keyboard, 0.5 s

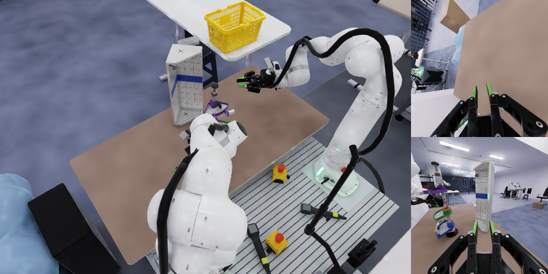R 169 973 1129, -99 -2 -15, -15 -8 99, 35. L -119 1040 658, -72 69 -9, 43 55 72, 30. Camera 1171, 0 78 63, 100 0 0

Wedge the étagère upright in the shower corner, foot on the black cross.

L> d31 f8 w39 i15 e9 j18
